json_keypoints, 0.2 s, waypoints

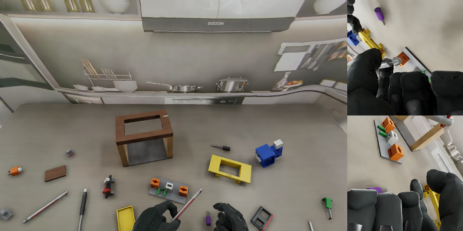R 345 -142 83, 83 46 31, -32 -6 95, 15, tips -15 -136 175, -15 -163 174, -15 -132 119, 0 -126 108, 13 -127 98. L 308 -19 91, 29 -94 -16, 82 33 -47, 6, tips -1 148 183, -4 163 177, -9 142 118, 2 139 106, 16 129 87. Camera 96 -6 694, 72 1 -69, 3 -100 1
{"right": {"points": [244.9, -196.8, 45.6, 350.3, -140.5, 66.4, 339.2, -142.6, 99.2], "thumb": [-15.2, -135.6, 175.3], "index": [-15.3, -163.4, 174.5], "middle": [-14.8, -132.0, 119.0], "ring": [-0.2, -126.5, 107.5], "little": [12.6, -127.5, 98.1]}, "left": {"points": [273.4, 94.4, 110.7, 318.2, -14.7, 85.0, 297.2, -23.2, 97.0], "thumb": [-1.2, 147.7, 183.0], "index": [-4.3, 162.9, 176.6], "middle": [-9.2, 141.9, 117.9], "ring": [1.9, 139.1, 106.0], "little": [16.2, 129.1, 86.9]}}

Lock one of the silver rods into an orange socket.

{"right": {"points": [245.0, -196.7, 45.9, 350.7, -140.3, 65.5, 339.1, -142.4, 100.1], "thumb": [-14.7, -136.1, 175.0], "index": [-15.1, -162.9, 174.2]}, "left": {"points": [274.4, 103.7, 120.7, 319.3, -4.3, 91.9, 301.8, -11.4, 98.5], "index": [-4.4, 162.9, 176.7]}}
